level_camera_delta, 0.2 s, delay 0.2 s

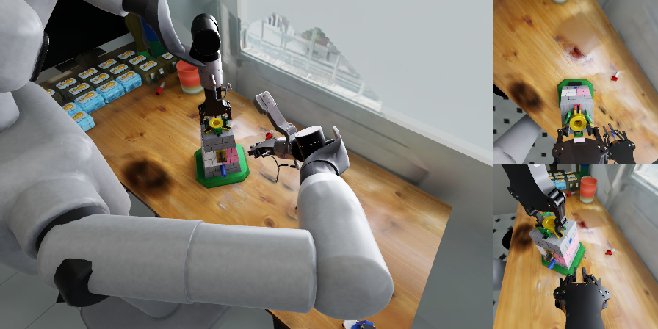R 31 587 536, -45 65 61, 80 0 60, 14. L -89 527 577, 0 100 0, 98 0 22, 42. Camera 735, 0 78 62, 100 0 0

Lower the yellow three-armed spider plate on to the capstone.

R500500500500500500501 L500502500500500500458
